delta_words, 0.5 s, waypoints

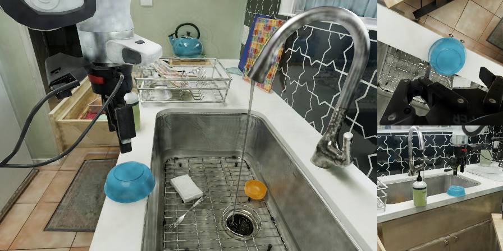R -135 271 413, 0 100 0, -49 0 87, 88. Camera 394, 2 48 88, 100 -3 0

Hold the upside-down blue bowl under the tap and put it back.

R right 1 near 2 tipaway 0
